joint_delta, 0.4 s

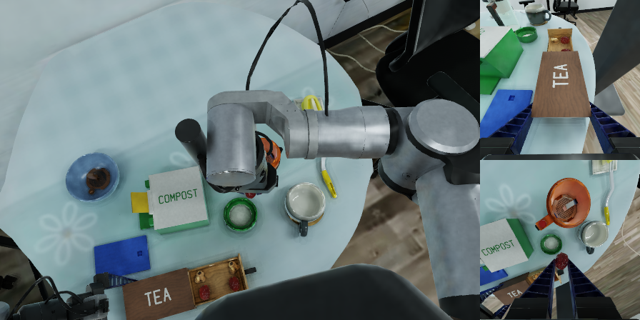R joints -88 -37 69 -95 -81 95 5, 353 -66 165, 7 -14 -99, -29 -95 12, 25. L joints -41 82 -97 -90 1 -44 64, 195 238 21, 2 -82 -57, -100 -3 0, 92. Camera 148 7 867, 37 -9 -92, -23 -97 0

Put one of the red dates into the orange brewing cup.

R475470465718471523525484 L500500500500500500500487
